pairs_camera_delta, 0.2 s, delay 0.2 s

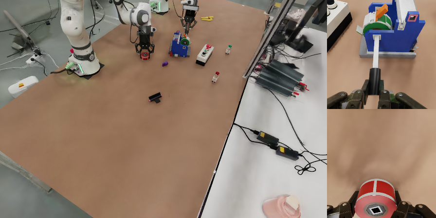R -138 -387 1341, -4 83 55, 100 -2 9, 63. L 189 -628 1449, -16 95 28, -98 -18 3, 20. Camera 863, 6 -60 -80

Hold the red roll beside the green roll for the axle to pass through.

R: position x=+1 y=-16 z=-21 rotation rx=+0.0 ry=-0.1 rz=+0.0 grip=-40 | L: grip=-20
